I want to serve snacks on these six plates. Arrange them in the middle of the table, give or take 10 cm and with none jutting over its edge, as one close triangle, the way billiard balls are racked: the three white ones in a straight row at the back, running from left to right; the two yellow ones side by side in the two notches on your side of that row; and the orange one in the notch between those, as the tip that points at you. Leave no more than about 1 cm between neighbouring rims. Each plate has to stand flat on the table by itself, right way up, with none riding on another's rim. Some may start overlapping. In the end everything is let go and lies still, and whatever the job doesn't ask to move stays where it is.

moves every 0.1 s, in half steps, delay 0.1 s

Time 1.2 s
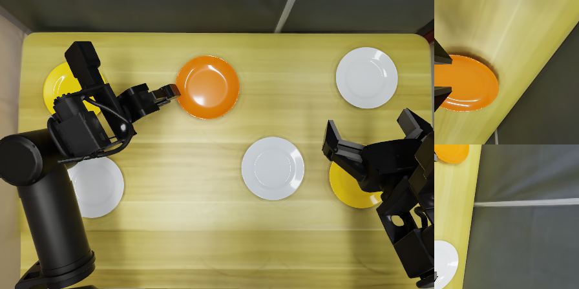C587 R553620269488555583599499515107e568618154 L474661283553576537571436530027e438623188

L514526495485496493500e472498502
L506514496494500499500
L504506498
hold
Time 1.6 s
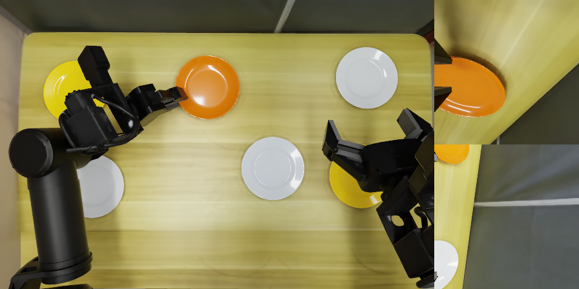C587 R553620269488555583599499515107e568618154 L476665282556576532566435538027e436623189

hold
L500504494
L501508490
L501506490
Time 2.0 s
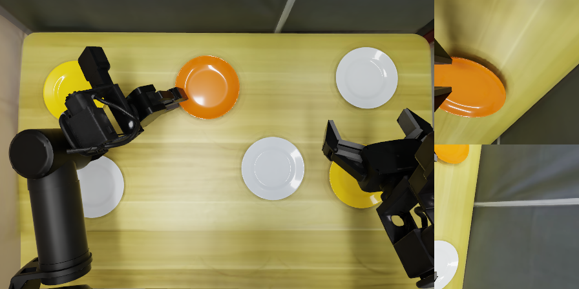C587 R553620269488555583599499515107e568618154 L476666282556576532566435537027e435623189

L500508496e459496493
L500512500e450494496
L500518494
L505514494
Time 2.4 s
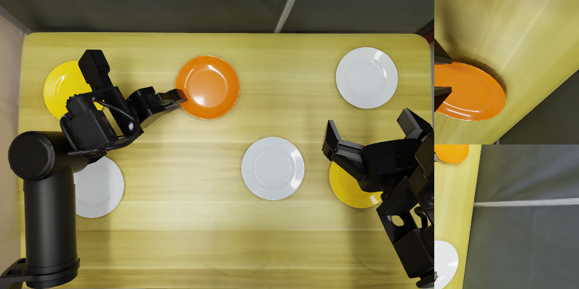C587 R553620269488555583599499515107e568618154 L476667282556576533566435537027e429622187

L500516498e468494501
L498516498e460492501
L500518494
L504514498
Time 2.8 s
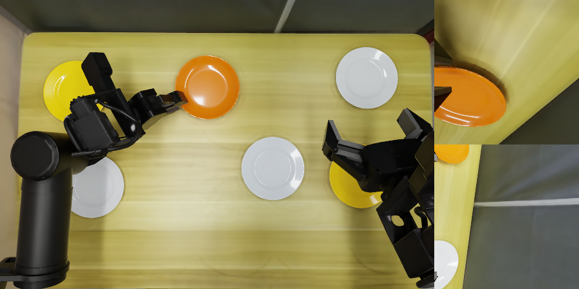C587 R553620269488555583599499515107e568618154 L476670281556576533566435538027e424621187

L500512500
L498510500e472492506
L500510500e468492507
L500514498
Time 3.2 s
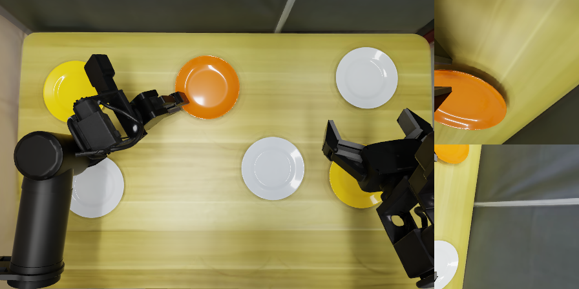C587 R553620269488555583599499515107e568618154 L476672281556576533566435538027e422621188

L504510500
L500510500
L498510500
L498512500e482494505
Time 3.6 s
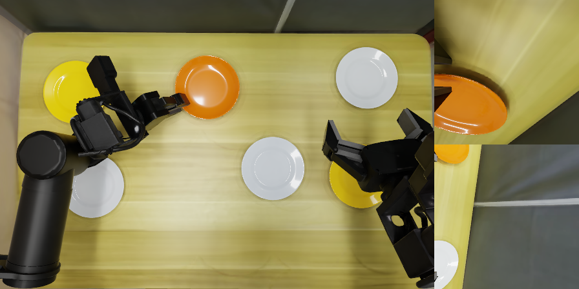C587 R553620269488555583599499515107e568618154 L477674281557576532566435537027e420620188

L500500500
L500500500500500500500
hold
hold
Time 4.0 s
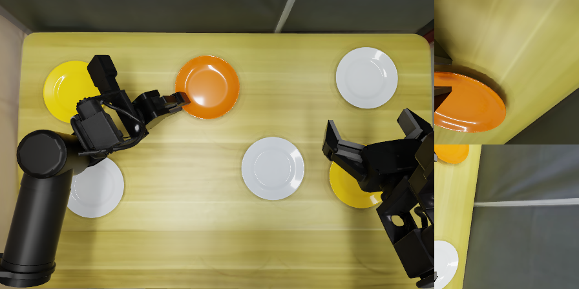C587 R553620269488555583599499515107e568618154 L477674282557575533565434537026e418619189

hold
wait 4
L506500503498500502500
L515500507496498504500
L521498506
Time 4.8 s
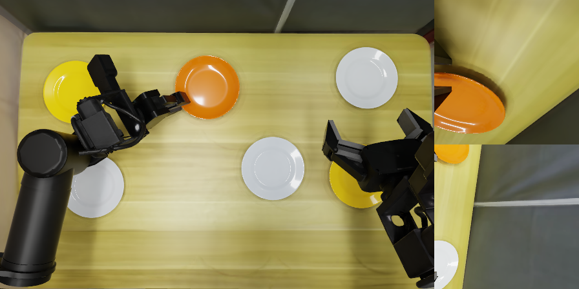C587 R553620269488555583599499515107e568618154 L477674282556576533566435538026e419619189

L525496506
L514496505500502500474e493496511
L508498503500502498474e485494509
L502498500500500500486
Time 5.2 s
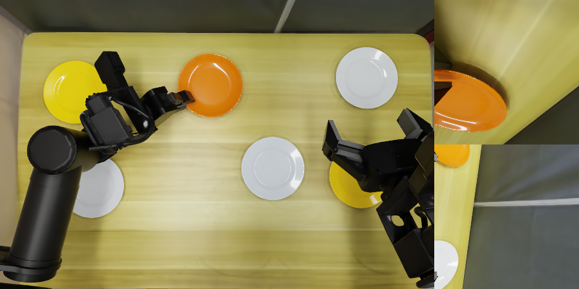C587 R553620269488555583599499515107e568618154 L480674283556576532566436539011e420620191

L502500498500500502495
L502492498500500500494
L502484498500500500494
L500488498
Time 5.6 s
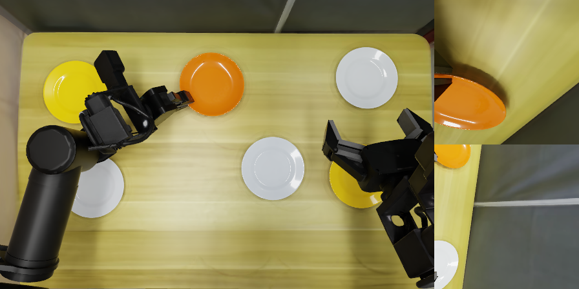C587 R553620269488555583599499515107e568618154 L480673283556577532566436539006e419619191

L500496500e490496503
Le490496503
hold
hold
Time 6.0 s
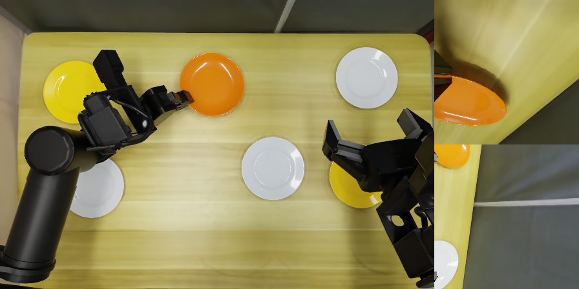C587 R553620269488555583599499515107e568618154 L481672283556576533566435539005e418619191

hold
R495504486497498508460 L495498486
R490508473493494515460 L488498471
R485530445487498533460 L476500434498494500496
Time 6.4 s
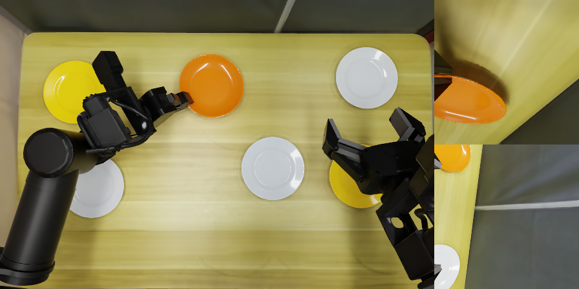C587 R552621268484556581599503517087e567617152 L480671282556576533566435538005e417619188

R478550426480500550460 L468502402498490500496
R483570421472512552461e455466419 L474506384498490500496
R490578427470520551474e495456418 L478506383498490502496
R496588428466528547490 L486506381498492500496
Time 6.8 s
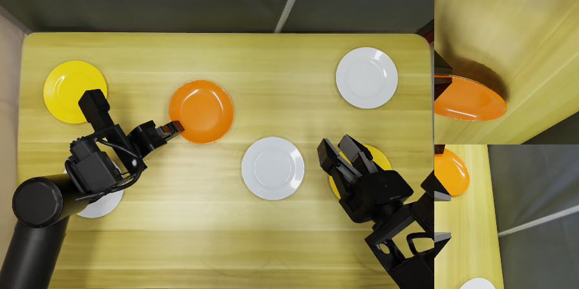C587 R545630254465557574591539513032e559612139 L475670264553576537563435542005e413618168

R496596428461532541500 L492506380498492500496
R487592435461532539500e502456446 L500506380496490500496
R483594435459534538500e504462455 L510506381496490500496
R483594437457536534500 L520506382496490498496
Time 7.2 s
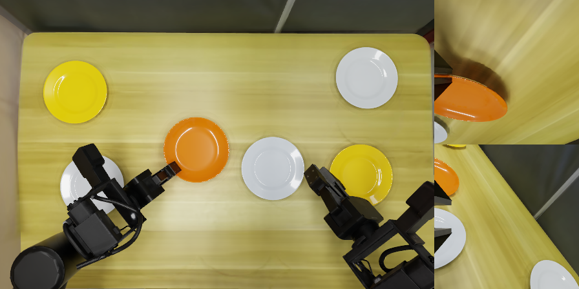C587 R543647242463564567573565479027e558604126 L474670241550576541561435546005e412610145

R481594439456536532500 L526504381496490498496
R482578453464530525500e501486486 L536506381496492498496
R485564461469524519500e507490491 L542506382496492498496
R490542475479514512500 L540504402496492498496
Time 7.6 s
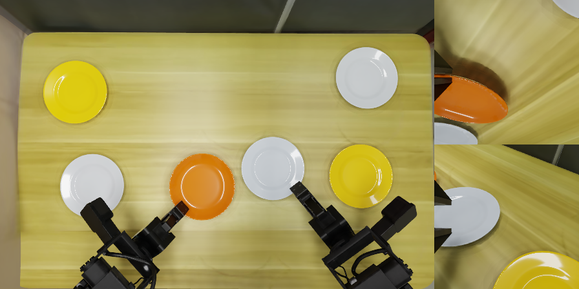C587 R541662232464573558552567448027e557600122 L478671222547576544558435550005e416599127

R493526483487508507500 L538504421496494496496
R498512494496504502500e528492496 L526502448496496498507
R498504500e546490496 L517504464e489484493
R496502494 L509502483e482496503
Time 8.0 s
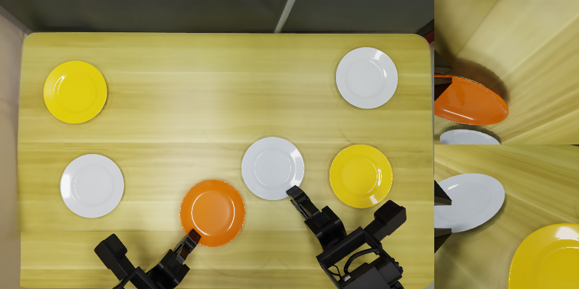C587 R540668229464576554544564437027e560599122 L485671207545577546555436553005e421589116

R496502496 L505502492
hold
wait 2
R504504496
R505506494
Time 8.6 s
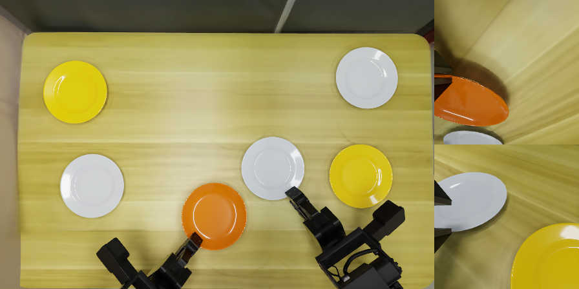C587 R539668229464577553544564437027e563598121 L485671205546577545555436554005e419589117

R505510494e540490499
R504514498e550490504
R496516494
R496508498
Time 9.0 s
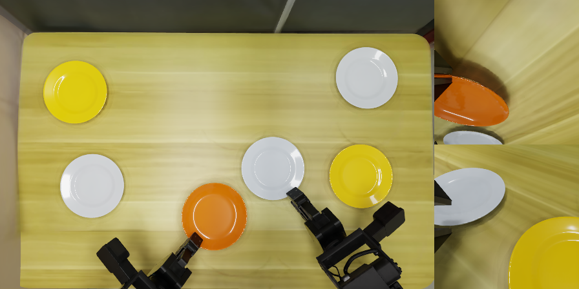C587 R541670228464577553544564437027e568597121 L485671205546577545555436554005e419589117

R500506502e539494507
R502508502e547492510
R498510496
R496510496
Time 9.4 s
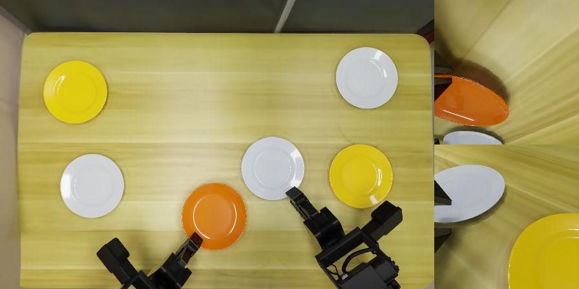C587 R540672228464577553544564437027e575596122 L485671205546577545555436554005e419589117

R498510500
R500510502e527498510
R500508504e533498511
R498510500
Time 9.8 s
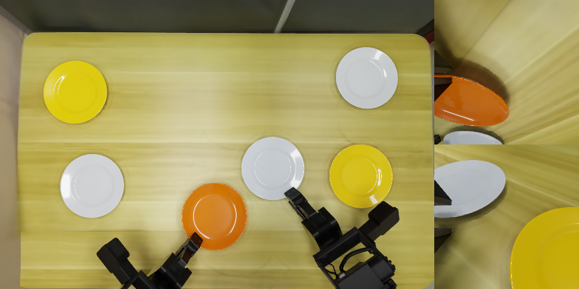C587 R540674228464577553544564437027e577596123 L485671205546577545555436554005e419589117

R498510500
R502514500
R500500500500500500500
R500500500
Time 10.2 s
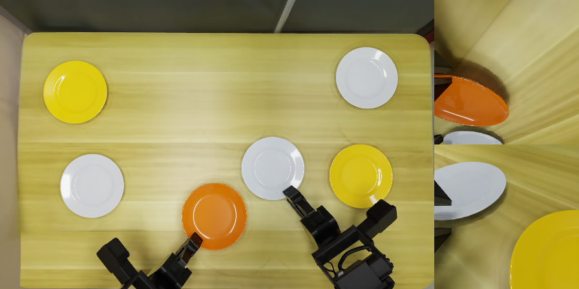C587 R539674229463575554543566438026e579596124 L485671205546577545555436554005e419589117

R502504502
hold
hold
hold
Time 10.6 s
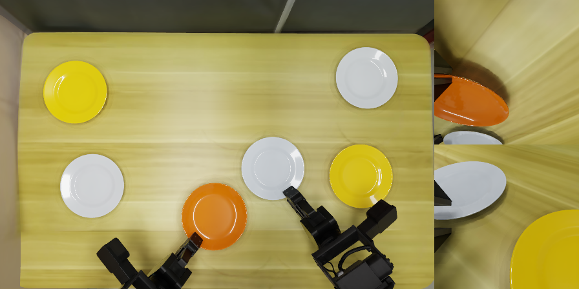C587 R540674229463576554543565438026e578596124 L485671205546577545555436554005e420589117

R495502506 L506504498
R489502513498500498500 L510510497
R487502517 L510508497
R487502517 L508504499e489506509
R493502511500502500474e513506513 L504502500502500498514e483504509
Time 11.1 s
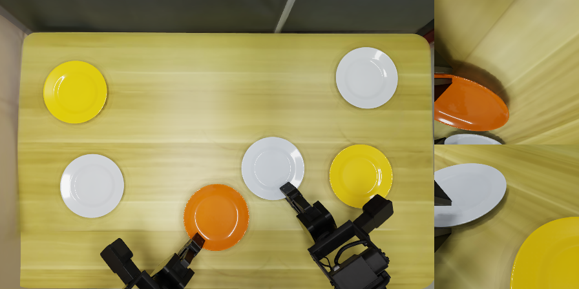C587 R537674231463576553544564438026e578598126 L487673204545577545555436554006e420590117

R498502504500502500474e519500508 L502500498502500498514
R498500500500498500486 L494494495500500500510
R498498500500498500494 L489492489
R500490500500500500494 L481472486
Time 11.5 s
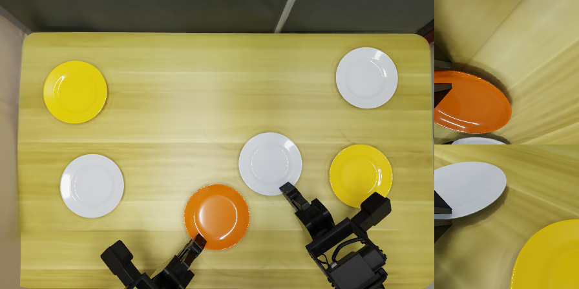C587 R537675232464576553544564437006e580598127 L486673203546577544555436554019e417589117

R500482500500500500494 L476452482
R500486500 L485466489
R500494500 L496488498
L498496504
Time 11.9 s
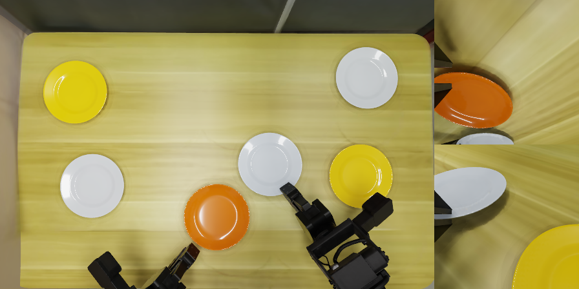C587 R537673232464576553544564437006e580598127 L483668200546577544555437554019e414583115

L498496504
hold
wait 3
R493500513 L491498513502494500507
R484498523 L480496524502490500507
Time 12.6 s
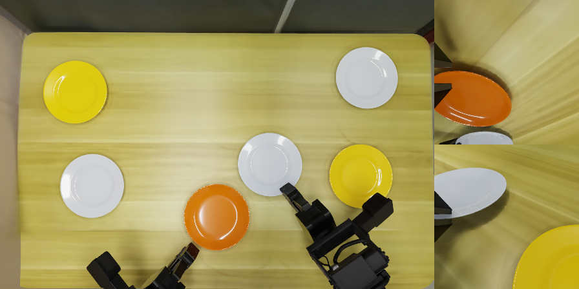C587 R537672232464577553544564437006e579599128 L482667201545577545555436554020e414583115

R456498552 L454494552500478500505
R436498576 L432492576500468500500
R427496588 L425490588502464500500
R427496588e475558584 L425490588502464502500
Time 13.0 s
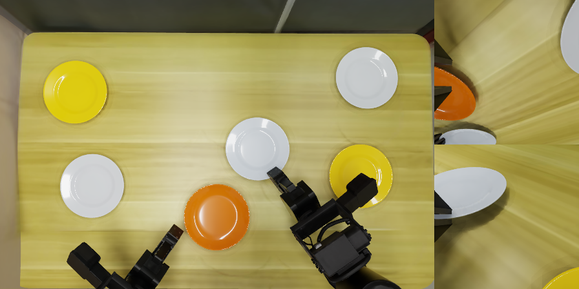C587 R528672243464577553544564437006e574607136 L472666212537577552544436563026e416585116

R427498588e480552592 L423492591502466502500
R425500586 L425494590502466500500e509548531
R438500573 L423498589500464502500e505552538
R449500558 L427500586500466500500
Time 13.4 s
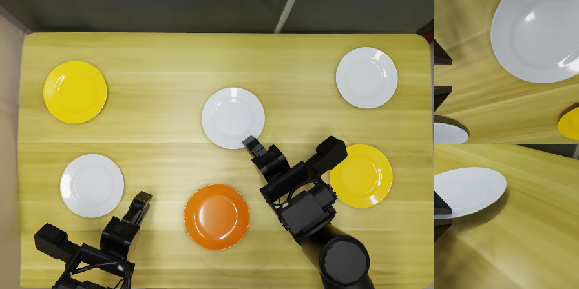C587 R514672260464577553544564437005e568617152 L456665229522577560526436572026e420593120

R467502539500500500507e509512555 L427498588502466500500
R478502524e526506544 L425498588502466502500
R491502509 L427502590502466500500e502558568
R494502502 L425508590502464500500e492556579
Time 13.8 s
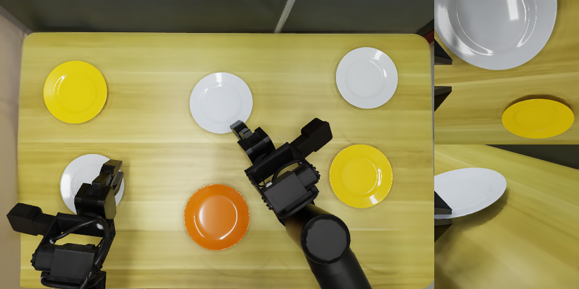C587 R509673267464577554543564437005e567620161 L443665244508577563510436576026e424603127

L431512588502468500500
Re525498516 L435514588502468500500
Re530496518 L440512575500470500500
L453510562500476500500e486526571
